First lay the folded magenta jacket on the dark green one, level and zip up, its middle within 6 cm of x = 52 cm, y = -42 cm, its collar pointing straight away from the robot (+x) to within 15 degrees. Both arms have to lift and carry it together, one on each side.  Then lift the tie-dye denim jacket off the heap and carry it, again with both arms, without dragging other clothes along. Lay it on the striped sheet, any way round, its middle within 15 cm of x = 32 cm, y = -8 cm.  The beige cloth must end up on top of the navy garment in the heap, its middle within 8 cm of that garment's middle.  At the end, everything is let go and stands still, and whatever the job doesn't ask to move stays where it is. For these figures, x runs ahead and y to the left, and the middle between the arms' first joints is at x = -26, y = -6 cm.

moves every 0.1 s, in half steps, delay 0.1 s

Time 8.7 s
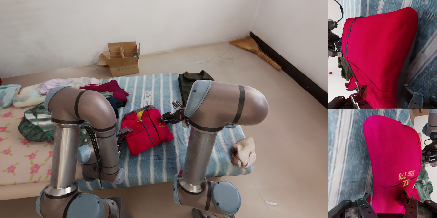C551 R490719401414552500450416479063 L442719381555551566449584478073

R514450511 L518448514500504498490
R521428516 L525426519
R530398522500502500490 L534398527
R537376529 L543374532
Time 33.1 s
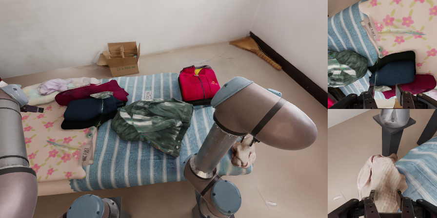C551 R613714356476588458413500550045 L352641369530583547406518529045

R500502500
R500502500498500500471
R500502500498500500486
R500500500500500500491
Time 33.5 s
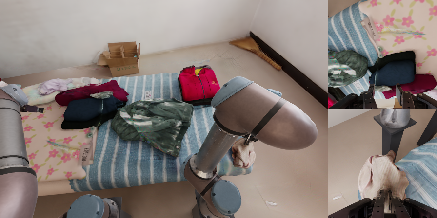C551 R613714356476587458413500549009 L352641369530583547406518529045

R498500500500500500491
R498500502500500500491
hold
R493488503
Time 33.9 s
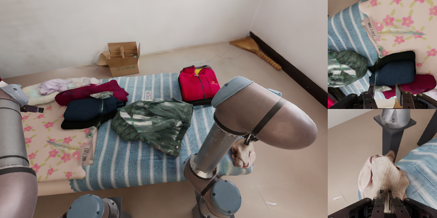C551 R613714356476587457413500549009 L352641369530583547406518529045

R489476504500502500491
R480452506
R474432509500504498491
R463404513500506498491
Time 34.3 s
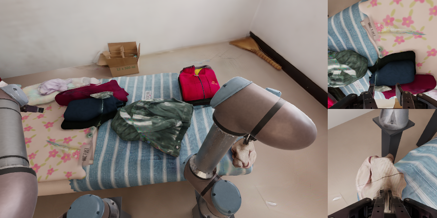C551 R611712357475587457413500549009 L352641369530583547406518529045

R452382517500508498491
R441352521500510498491
R430330524500510500491
R416310527502512500491
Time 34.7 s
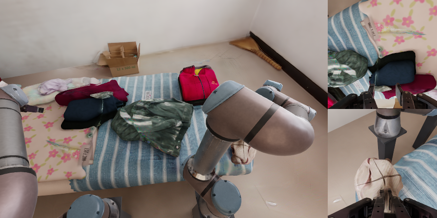C551 R606699359475587458415500552009 L352641369530583547406518529045

R403298531502514500491
R381302537502518500491
R364308542502520500491
R340330547502524502491
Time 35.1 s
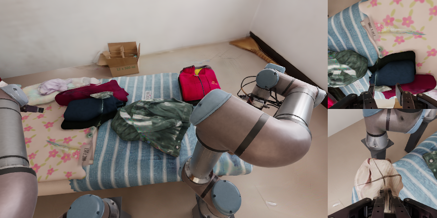C551 R595676363472587460418500557009 L352641369530583547406518529045

R321350554502528502491
R300384558503532505491
R287412564503534505491
R276442566505536505491
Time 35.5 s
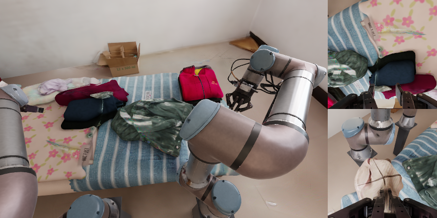C551 R574658369467587464424499566009 L352641369530583547406518529045

R270464567505536505491
R265478568505536507491
R265488568505538507491
R264494565505538507491
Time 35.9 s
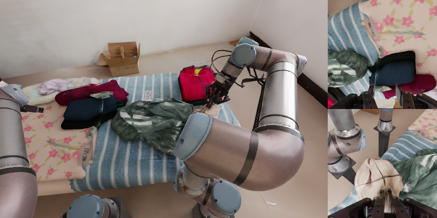C551 R547652378460587471435496576009 L352641369530583547406518529045

R262496565505538507491
R262498565507538505491
R262498565507538505491
R262498565507538505491
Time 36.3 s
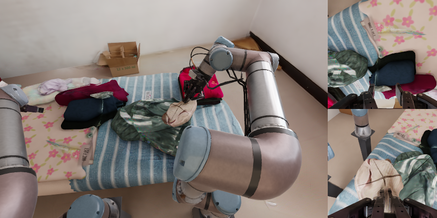C551 R519652386454587480448492585009 L352641369530583547406518529045

R262500563507538505491
R260500563507536505491
R260500563507536505491
R260500563507536505491
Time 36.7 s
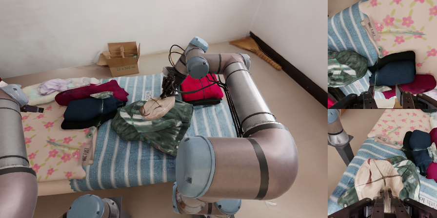C551 R491652395450586490463489592009 L352641369530583547406518529045

R260498563507536505491
R260496563507538505491
R260496563507538505491
R260498563507538505491
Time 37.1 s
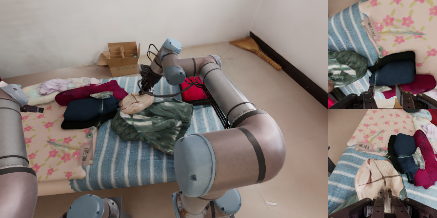C551 R462652402448586500477486596009 L352641369530583547406518529045

R260498563507538503491
R260498563507536503491
R260498563509536504491
R260498563509536504491
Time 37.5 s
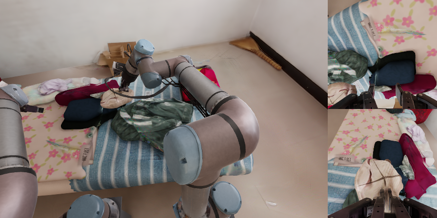C551 R434652410448585511493483598009 L352641369530583547406518529045

R260498563510538502491
R262510563508536501491
R264520563508536501491
R283556559508532501491
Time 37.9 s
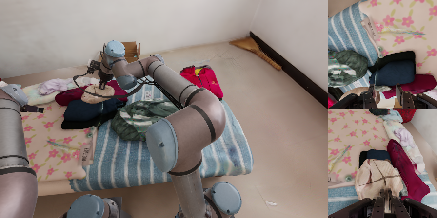C551 R405653418450584521508480598009 L352641369530583547406518529045

R302590556506528501491
R342620548506520501491
R377642540504514501491
R414642533504508501491
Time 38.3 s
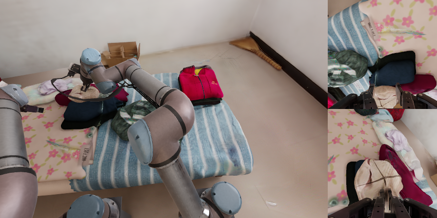C551 R381662425453583529519477596009 L352641369530583547406518529045

R440638525
R460616519
R473596515
R481574513
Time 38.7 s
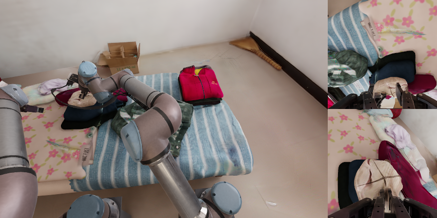C551 R372678428454583531521476595009 L352641369530583547406518529045

R486558510
R490546508
R493540507
R495528505
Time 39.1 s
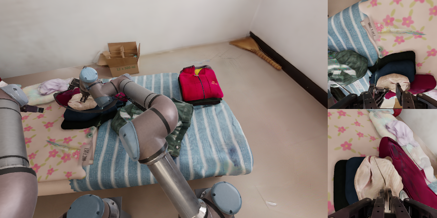C551 R370686429454583531522476595009 L352641369530583547406518529045

R497518504
R499512504
R500510502
R502508502
